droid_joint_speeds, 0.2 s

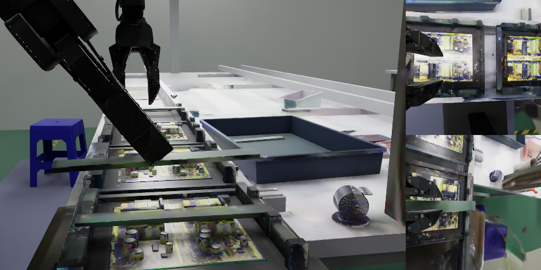R joints -6 -119 71 -154 -84 -20 -37, 260 -331 162, 60 4 -80, 6 -100 0, 24. L joints -64 71 -80 -153 29 73 -40, 257 174 139, 1 -25 -97, -100 1 -1, 48. Camera 237 -718 254, 17 96 -21, 98 -18 0

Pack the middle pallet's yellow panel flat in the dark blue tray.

[0.00, 0.00, 0.00, 0.00, 0.00, 0.00, 0.00, 1.00, 0.15, -0.17, -0.09, 0.13, -0.07, 0.01, 0.17, 0.56]
